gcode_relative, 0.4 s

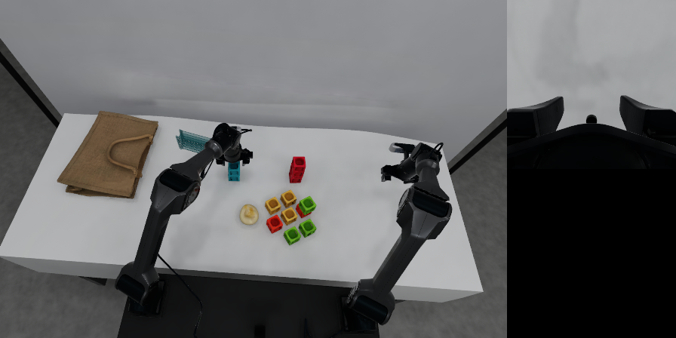R 442 -481 131, 17 -1 -99, 4 100 0, 69. L 478 102 109, 18 0 -98, -9 100 -2, 66. Camera -121 2 1101, 50 2 -86, 7 -100 2

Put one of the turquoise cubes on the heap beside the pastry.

T1 G91 G1 X0.0 Y0.0 Z0.0 A0.0 B0.0 C0.0 S70.2
T2 G91 G1 X-0.6 Y0.3 Z-13.5 A0.3 B1.0 C0.2 S67.2
